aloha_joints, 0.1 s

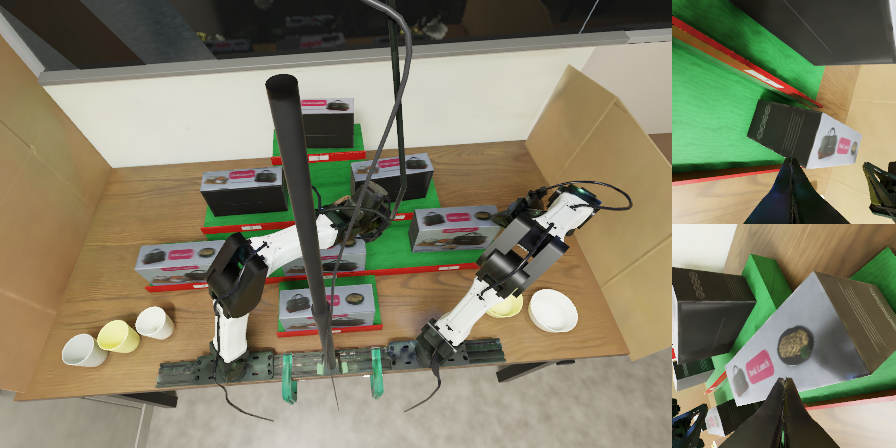R joints -54 110 92 -73 -47 -13, 311 -471 180, 59 44 -68, -42 -55 -72, 0. L joints -53 109 87 -20 0 -82, 326 -178 183, 45 -58 -68, 30 -62 73, 0. Camera -188 -26 972, 54 -1 -84, -6 -100 -3
[-0.931, 1.906, 1.524, -0.344, 0.003, -1.433, 0.00, -0.941, 1.913, 1.602, -1.266, -0.824, -0.221, 0.00]

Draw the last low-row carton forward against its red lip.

[-0.976, 2.014, 1.646, -0.372, -0.042, -1.477, 0.00, -0.978, 2.046, 1.782, -1.354, -0.877, -0.274, 0.00]
